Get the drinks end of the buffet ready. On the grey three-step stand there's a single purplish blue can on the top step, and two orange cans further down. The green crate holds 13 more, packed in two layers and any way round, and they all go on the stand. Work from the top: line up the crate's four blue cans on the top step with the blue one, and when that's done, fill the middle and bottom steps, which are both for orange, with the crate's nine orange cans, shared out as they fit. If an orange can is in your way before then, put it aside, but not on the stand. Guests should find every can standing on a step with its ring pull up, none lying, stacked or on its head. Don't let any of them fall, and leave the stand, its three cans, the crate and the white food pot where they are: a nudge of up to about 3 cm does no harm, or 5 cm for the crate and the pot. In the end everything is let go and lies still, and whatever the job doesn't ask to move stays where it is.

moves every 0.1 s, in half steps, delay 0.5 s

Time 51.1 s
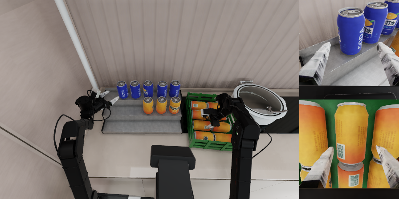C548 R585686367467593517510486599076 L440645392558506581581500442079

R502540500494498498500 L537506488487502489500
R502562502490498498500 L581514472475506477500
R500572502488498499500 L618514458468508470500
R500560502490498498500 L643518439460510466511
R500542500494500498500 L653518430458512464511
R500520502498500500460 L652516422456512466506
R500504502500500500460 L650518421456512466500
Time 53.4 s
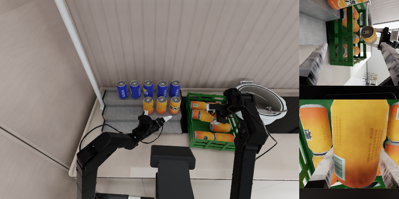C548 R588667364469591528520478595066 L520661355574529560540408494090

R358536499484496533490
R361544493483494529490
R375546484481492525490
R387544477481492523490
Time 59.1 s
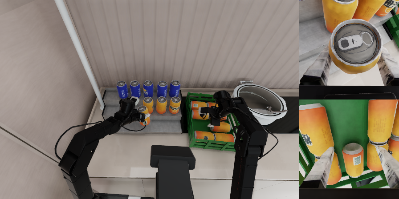C548 R588676363493596526519476595075 L486657368552556564584480450066

R514520491492502496500 L499494516
R510514492492502496500 L500478508508500498490
R510512492492502496500 L500470506510500498490
R510512492494500496500 L500468506510500498490
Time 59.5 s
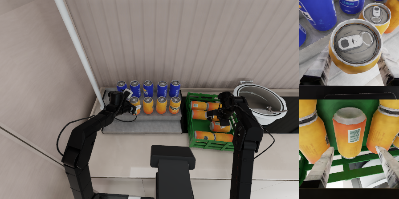C548 R607683364516597516510482598075 L475656382549551571583499444066

R510516490492500496500 L500470506510500498490
R506512492494502498500 L500474504508500498490
R504504496 L500482502
L500490500
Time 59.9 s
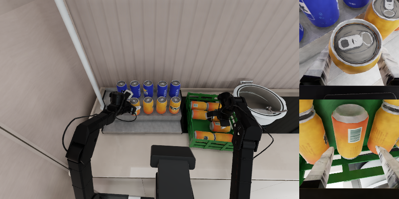C548 R608684365518597515510483598075 L474660385549553570582499444066

L500496500
hold
hold
hold
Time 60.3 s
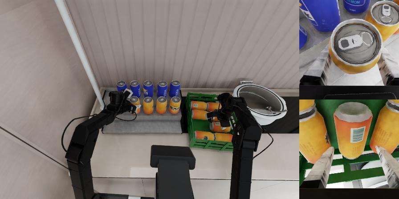C548 R609685364519597513510485598075 L474658385549550571582500443066

R504520502496498502500 L500512506
R510540506492498502500 L501524514
R510562508488498503500 L501542520500502500490
R506572508488498503500 L499556524
R500556506492498502500 L497552522
R498540502494500502500 L497544516
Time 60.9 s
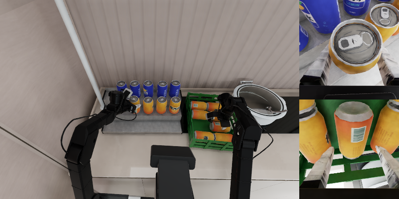C548 R609686364519597512510486599075 L474656385549549572582500443066

R498520502498500502460 L498526508
R498508502500500502460 L498516504
R498502502500500502460 L498508502
R498500502500500502460 L498506502
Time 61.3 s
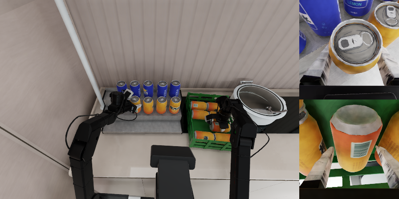C548 R611696365519598505509493599075 L475661389551547572582501442066

R498498502502500502460 L498504502
L498508502500500498514
L498512500500500498512
R496472502504500500490 L489506487498500500511
